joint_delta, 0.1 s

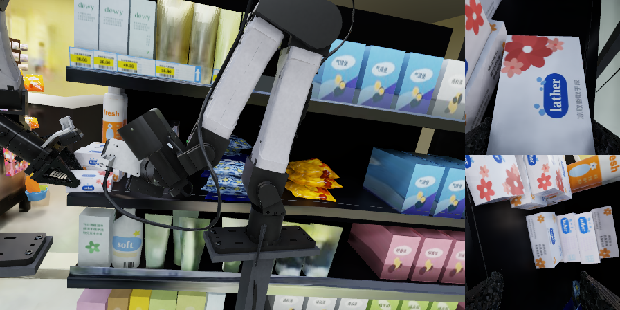R joints 80 83 14 31 60 -36, 193 -10 80, 93 21 -30, 35 -26 90, 57. L joints 10 109 51 -43 52 103, 272 139 23, 1 -80 -60, -100 -2 1, 65. Camera -415 -3 282, 92 -32 -24, -29 -95 14

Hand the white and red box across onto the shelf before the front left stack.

R451517504552472600489 L524509511464503537511
